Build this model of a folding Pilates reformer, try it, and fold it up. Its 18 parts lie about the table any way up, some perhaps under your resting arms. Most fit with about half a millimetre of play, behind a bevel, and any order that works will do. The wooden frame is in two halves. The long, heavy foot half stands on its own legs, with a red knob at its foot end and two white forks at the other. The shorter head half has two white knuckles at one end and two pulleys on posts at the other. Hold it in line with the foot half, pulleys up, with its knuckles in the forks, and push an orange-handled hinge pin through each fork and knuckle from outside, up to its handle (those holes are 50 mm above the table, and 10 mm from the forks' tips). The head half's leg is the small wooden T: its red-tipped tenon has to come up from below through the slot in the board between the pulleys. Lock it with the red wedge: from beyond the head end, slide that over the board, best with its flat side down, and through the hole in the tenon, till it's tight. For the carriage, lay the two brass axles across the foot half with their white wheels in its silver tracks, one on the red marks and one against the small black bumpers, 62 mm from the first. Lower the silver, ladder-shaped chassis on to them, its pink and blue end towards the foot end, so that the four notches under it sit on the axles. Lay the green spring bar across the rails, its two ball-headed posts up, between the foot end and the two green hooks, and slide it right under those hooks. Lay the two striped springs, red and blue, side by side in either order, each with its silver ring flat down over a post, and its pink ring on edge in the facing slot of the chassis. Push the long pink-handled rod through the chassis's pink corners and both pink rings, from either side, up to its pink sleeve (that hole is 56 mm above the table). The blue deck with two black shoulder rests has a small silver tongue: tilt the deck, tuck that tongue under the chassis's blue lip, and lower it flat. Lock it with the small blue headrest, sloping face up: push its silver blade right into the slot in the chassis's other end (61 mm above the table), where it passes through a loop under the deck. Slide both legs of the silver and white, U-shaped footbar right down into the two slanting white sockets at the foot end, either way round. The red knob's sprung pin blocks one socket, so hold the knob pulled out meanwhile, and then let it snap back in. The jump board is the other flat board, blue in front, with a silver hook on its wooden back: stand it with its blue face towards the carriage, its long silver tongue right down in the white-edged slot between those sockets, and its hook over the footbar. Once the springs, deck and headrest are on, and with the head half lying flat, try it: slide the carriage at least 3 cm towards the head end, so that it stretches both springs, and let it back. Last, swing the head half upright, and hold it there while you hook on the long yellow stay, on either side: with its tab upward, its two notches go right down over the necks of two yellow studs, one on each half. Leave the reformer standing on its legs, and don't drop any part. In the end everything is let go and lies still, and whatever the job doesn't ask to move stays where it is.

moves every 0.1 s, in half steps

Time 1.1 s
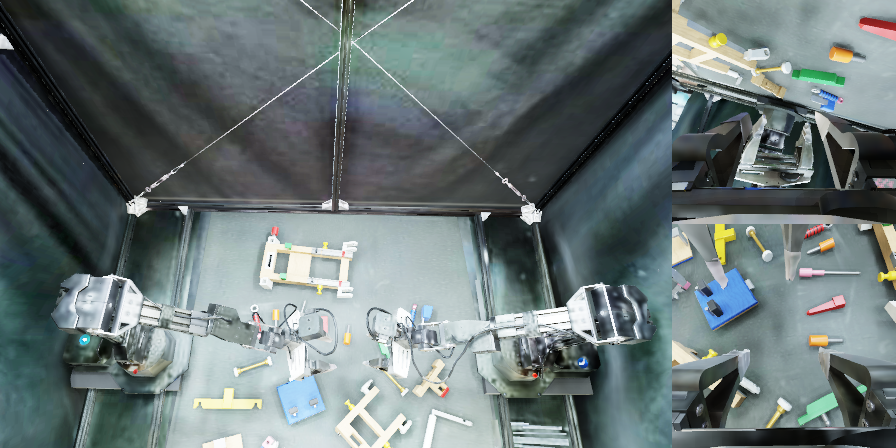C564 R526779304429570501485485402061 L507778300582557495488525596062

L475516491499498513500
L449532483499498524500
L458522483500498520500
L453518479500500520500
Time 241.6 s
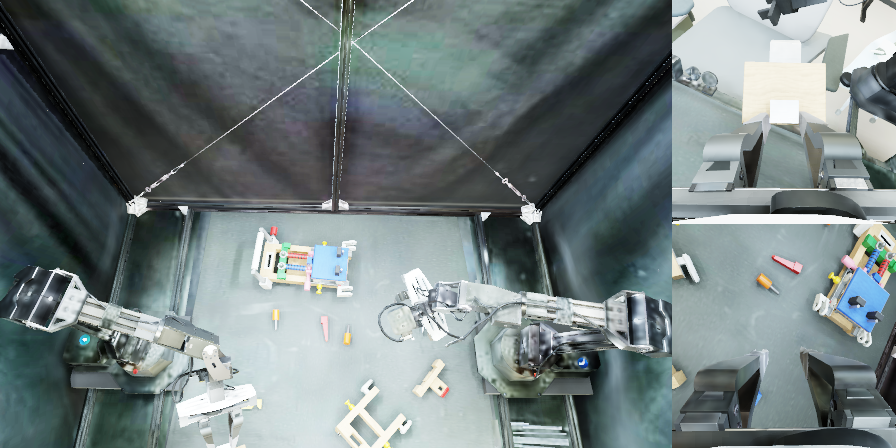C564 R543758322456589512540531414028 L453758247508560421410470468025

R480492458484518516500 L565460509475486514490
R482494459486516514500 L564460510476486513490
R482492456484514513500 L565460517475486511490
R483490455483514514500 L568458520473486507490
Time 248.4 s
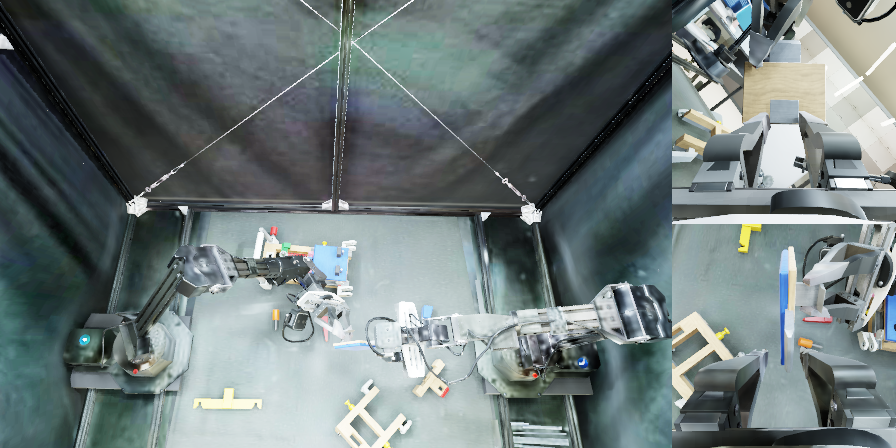C564 R529758301438579501508507401028 L514759305546477414441420490025

R493514501
R494514503
R496510501
R499506501
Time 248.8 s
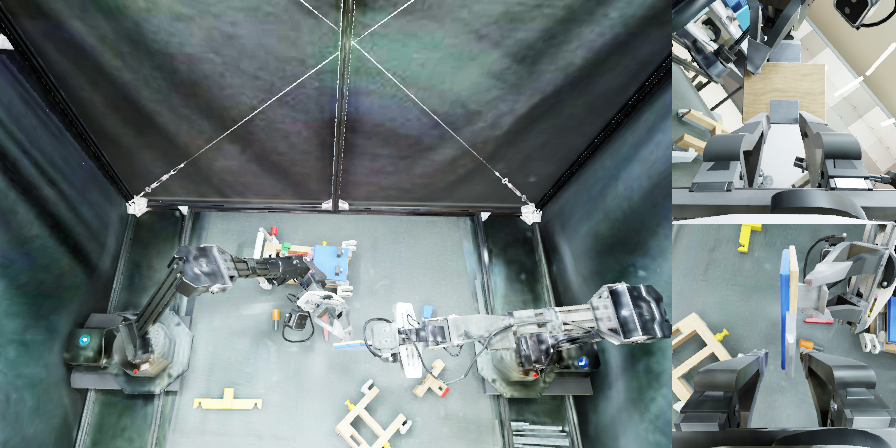C564 R528759301438579501508507401028 L514759305546477414441420490025

R500504500
R500506503
R500506503
hold
R499502501501502499473
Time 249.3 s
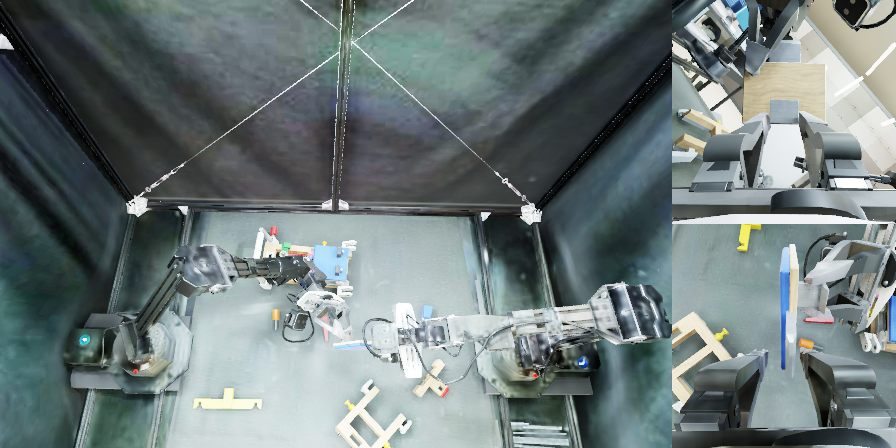C564 R528760301439579501507507401021 L514759305546477414441420490025

R500500500500502500473
R500500500500500500486
R501500499499500499491
R500500500500500500491
R500498500500500500491
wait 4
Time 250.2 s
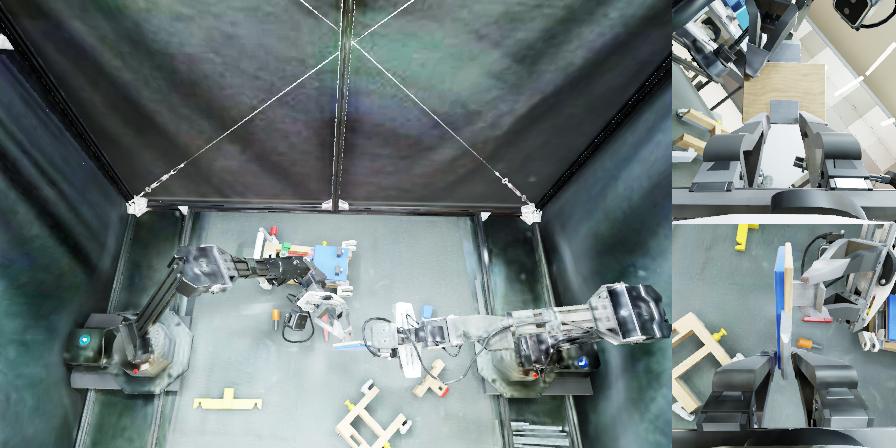C564 R528760301439579502507508401011 L514759305546477414441420490025

L499502501499500501515
L500500503500500500515
L500500503500500500512
R497496500
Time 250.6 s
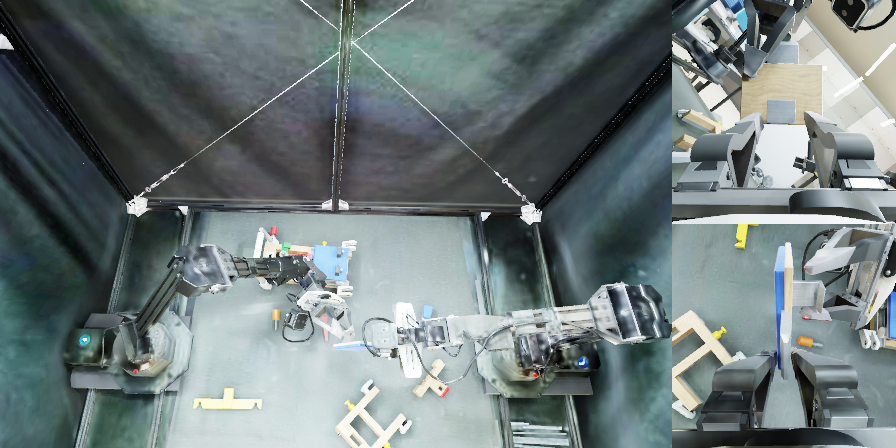C564 R529760301440580502507507400011 L514759305546477414441420490039

hold
hold
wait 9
L494504511
L489508523
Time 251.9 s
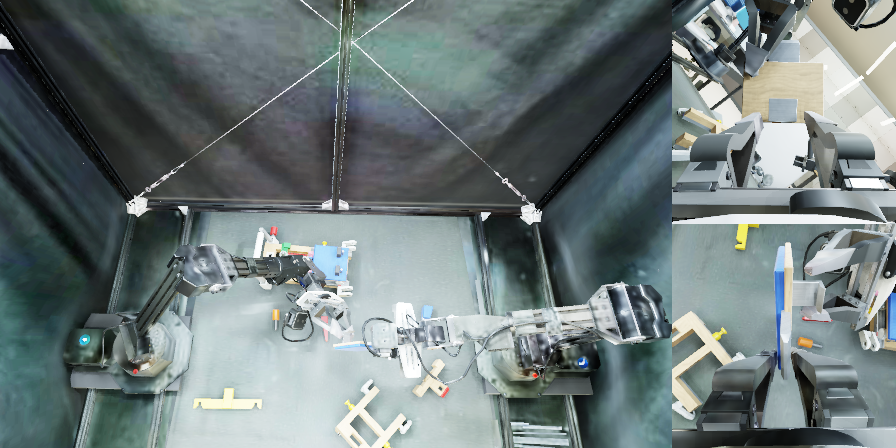C564 R528760301439579502507508401011 L513759306546477414441420490039

L479506541499496496500
L475508554499490493500
L483500537500480483500
L494490514500472477500
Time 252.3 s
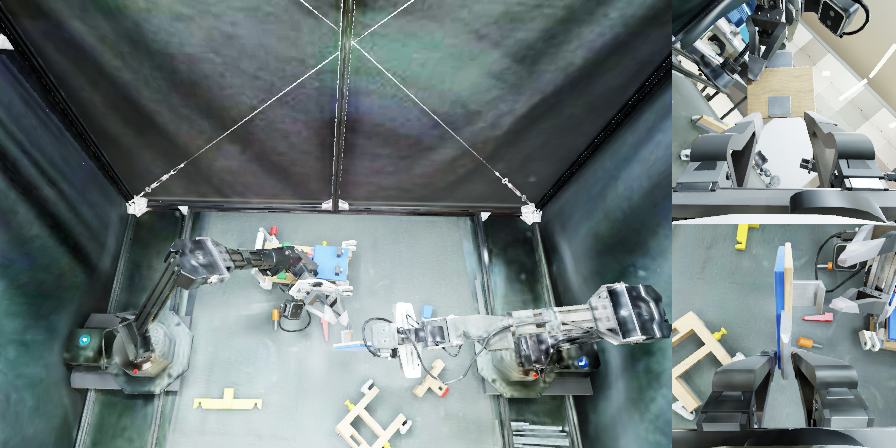C564 R528760301439579502507508401011 L511759314551474418436425484039

L501478493500468475500
L504472484503466475500
L503476483506464477487
L503480486507462479487
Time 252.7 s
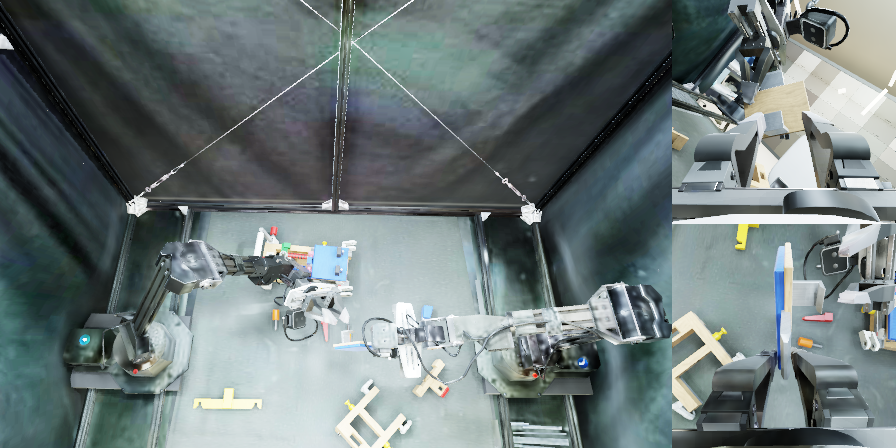C564 R528760301439579502507508401011 L511754313563467430430437467031

L499484490507462482493
L497486492508462483500
L494490494511460486500
L493496496511460489500
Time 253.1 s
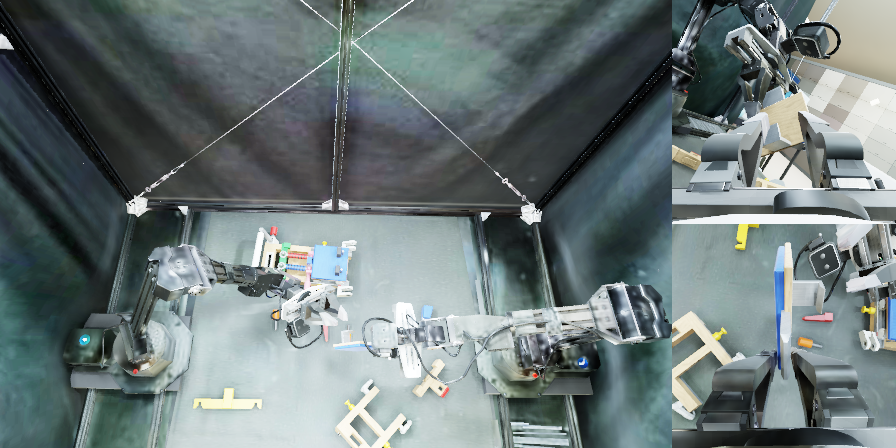C564 R528760301439579502507508401011 L511751313575464444434448446028

R499502504490510504491 L490500499514460492500
R499504510480520508491 L486502500516460493500
R500508517473526510491 L483508503517460497500
R503510525472530508491 L482512504518462499500
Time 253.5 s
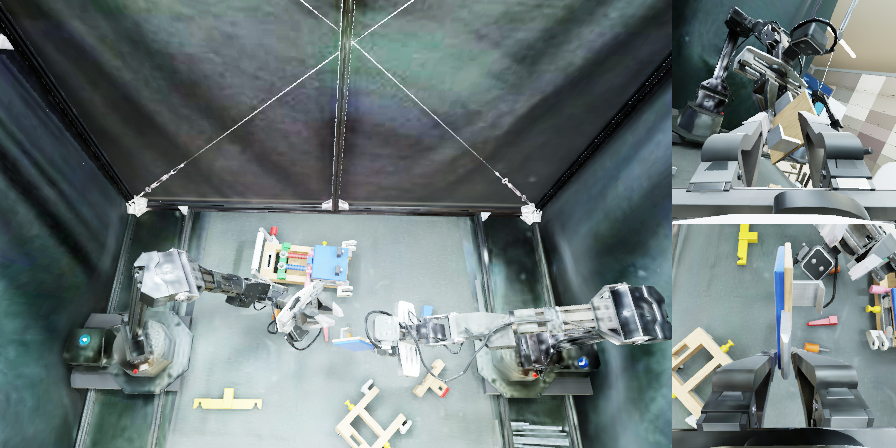C564 R527759302434576499498497400011 L509750314585465460448459425028

R504512527475530508491 L479516504518464501500
R504510524477526508491 L480516503517468503500
R504512521480522506491 L483518500513476504500
R504512521483520503491 L483518497510482504500
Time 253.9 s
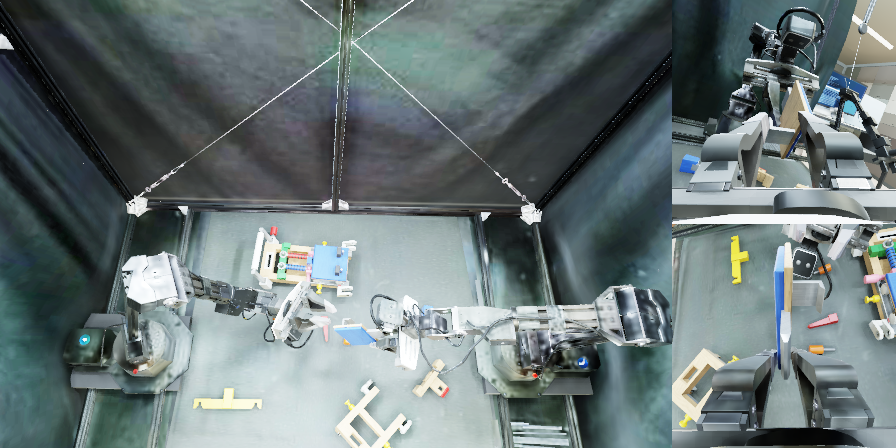C564 R527759304430572499485483403011 L506751316591468474463467413028

R506512520486518503491 L484518499510482504500
R507512518486518503491 L484520499511484506500
R507512521487518504491 L484520499511484506500
R507512518490514501491 L489516497508490506500
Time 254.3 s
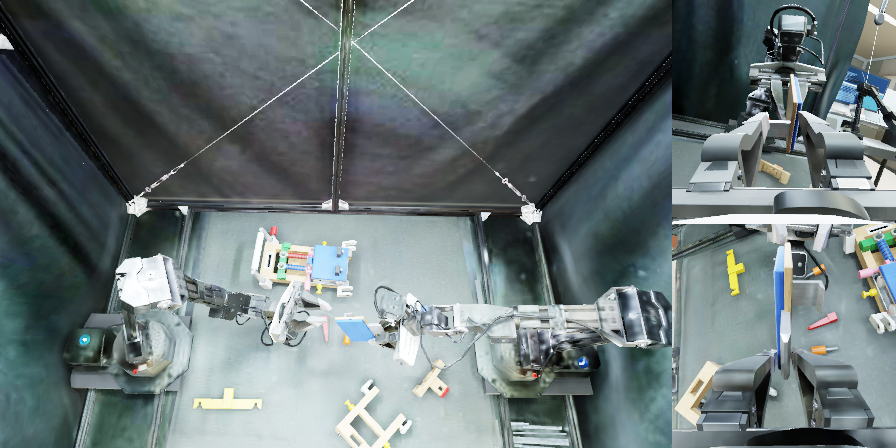C564 R527759306428569499477475406011 L504753318594471481473472408028

R507512513494508500491 L493514493504496504500
R506512508 L496512490
R506512508 L496512490
R507514510 L497512492
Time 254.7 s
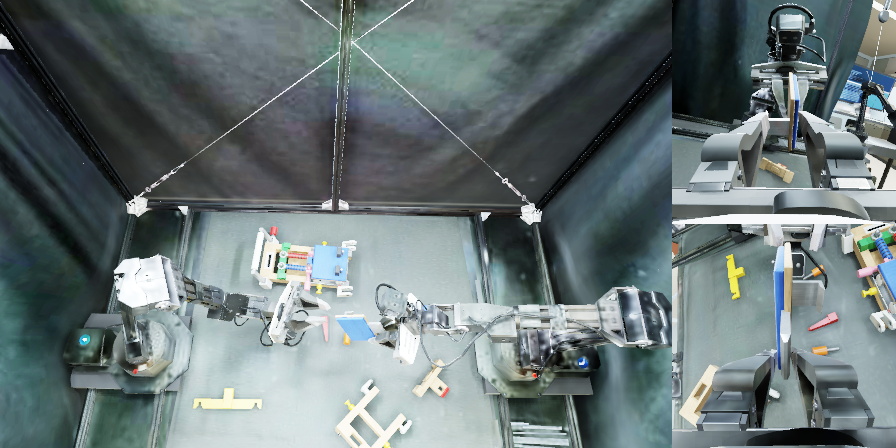C564 R527759307427568499476473407011 L503753318594471483475473407028

R507514510 L497510489
R504510507 L497510492
R503504506 L499508496
R503506503 L499506499
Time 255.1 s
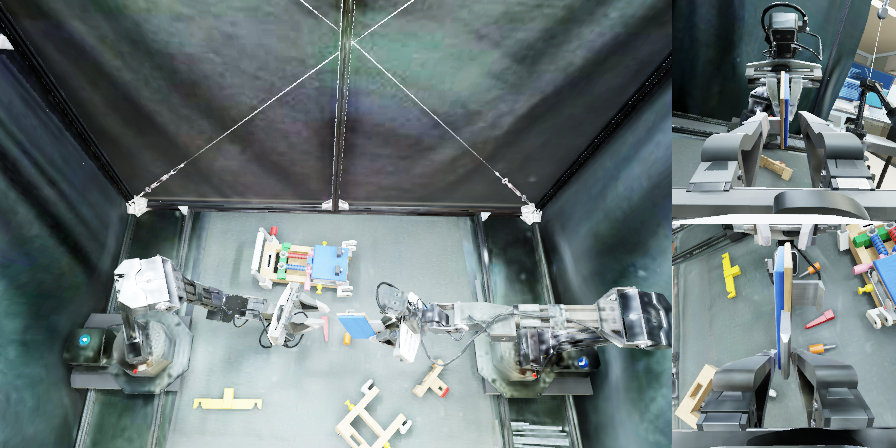C564 R527760308428569500474473407011 L503754317594472482474473407028

L500506500
hold
hold
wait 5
L513496499
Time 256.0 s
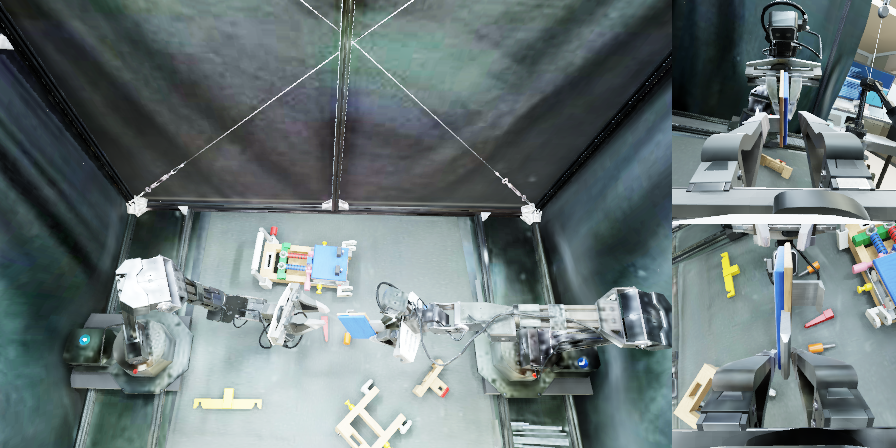C564 R528760308428569500474473407011 L503754316594473482474473407028

L524494499
L534490494
L534488494
L528488497
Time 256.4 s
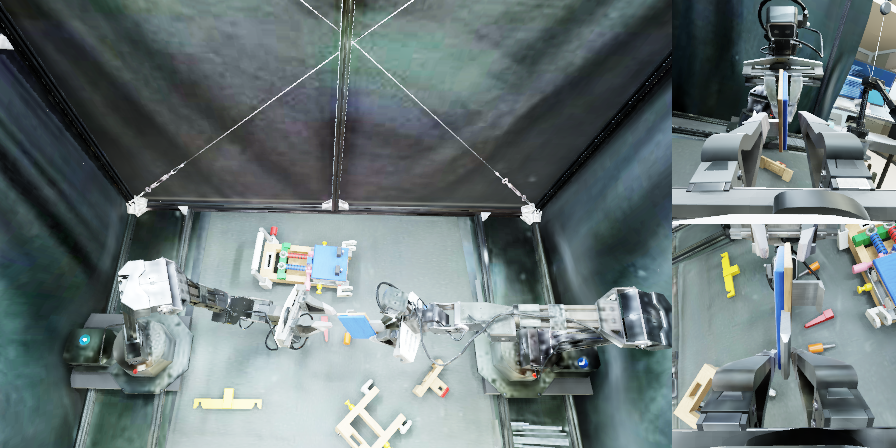C564 R527760308428569500474473407011 L507754315595473482475474407028

L523488500
L521488499
L521490499
L520490500
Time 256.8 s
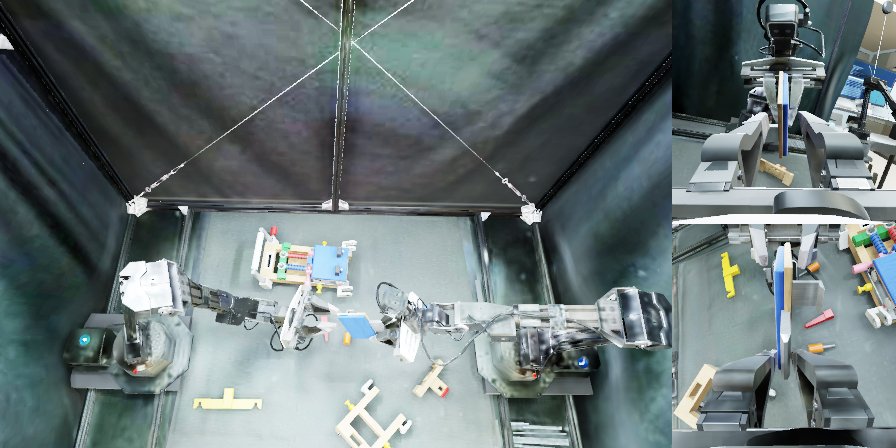C564 R527760308428569500474473407011 L510753315595473482475474407028

L517490500
L516490501
L511490503
L508492503
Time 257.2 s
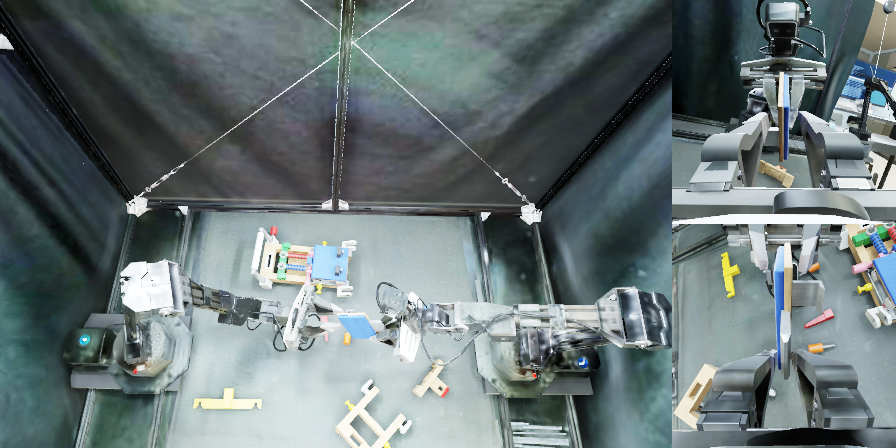C564 R527760308428569500474473407011 L511753314595473482475474407028

L506492503
L506492503
L503494503
L501496501
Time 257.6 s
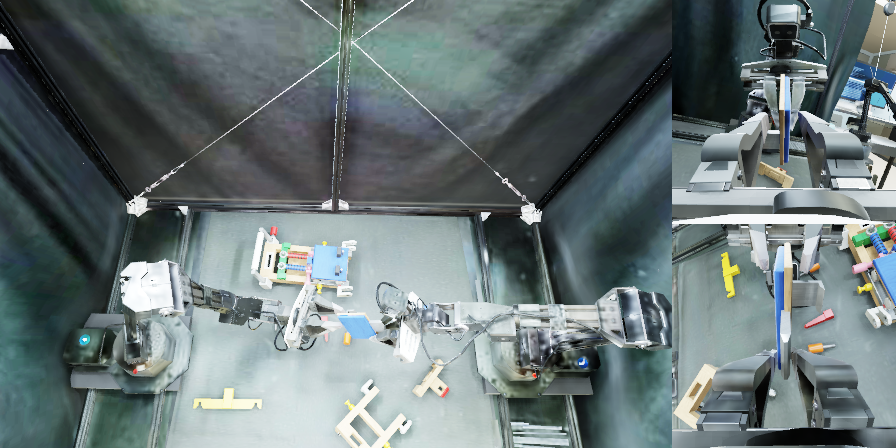C564 R527760308428569500474473407011 L512752315595473482475473407028

L501498499499500499472
L501498499499500499472
L501500499499502499486
L500498500499500499490
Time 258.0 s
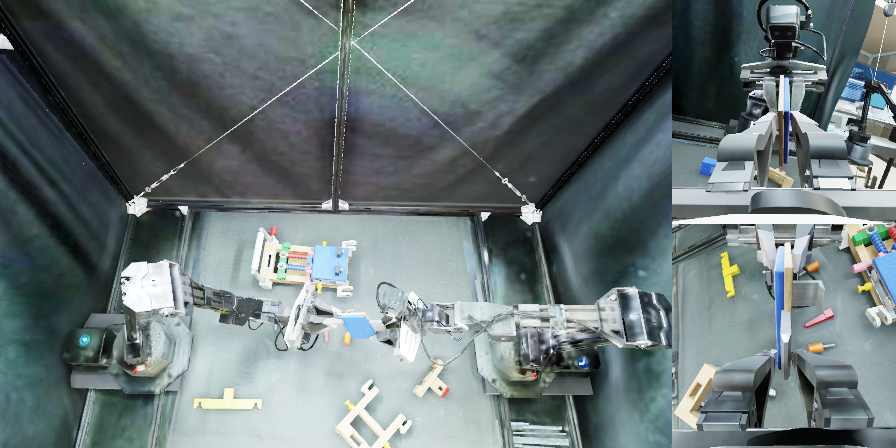C564 R528761308428569500474473407011 L512752315594472482474473407011

L500498500500500497490
L500498500500500500490
hold
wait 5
R500498500500500500516
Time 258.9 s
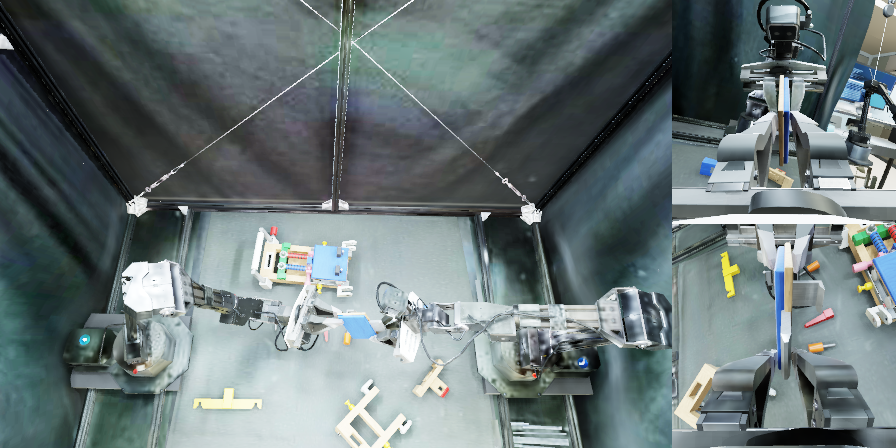C564 R528761308428569500474473407012 L512752315594472482474473407011

R500498500500500500516
R500498500500500500512
hold
hold
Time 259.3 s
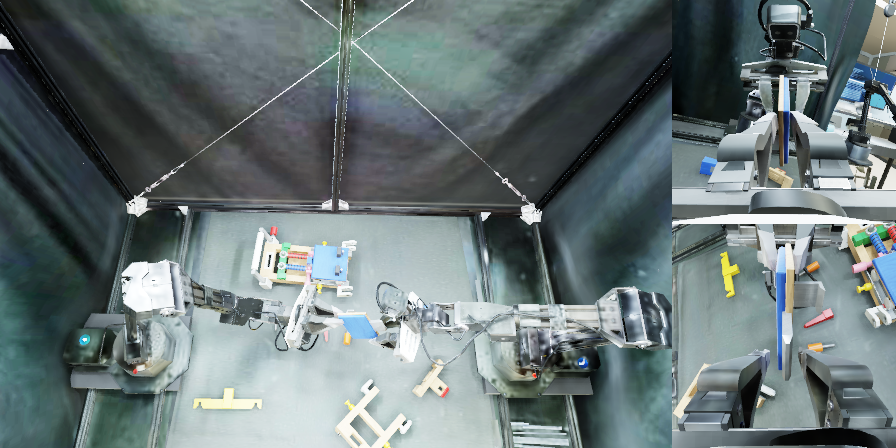C564 R528761308428569500474473407025 L512752315594472482474472407011

hold
hold
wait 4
R508494500
R516486499
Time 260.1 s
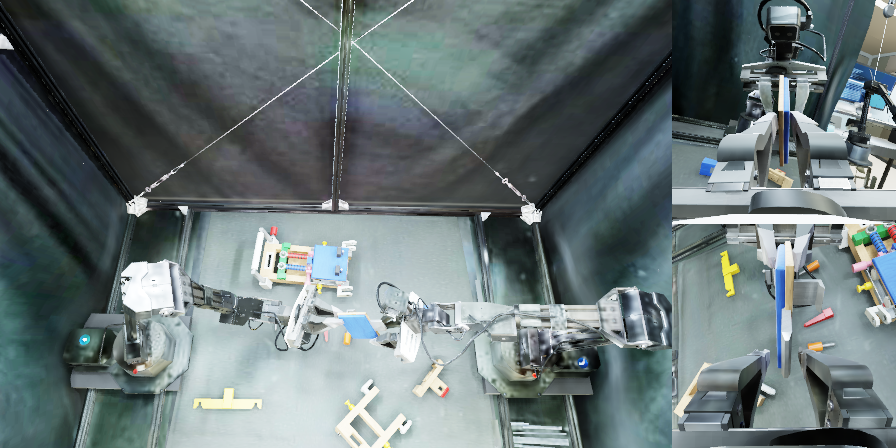C564 R528760308428569500474473407025 L512752315594472482474473407011

R528478500
R537472500
R538472499
R537476500
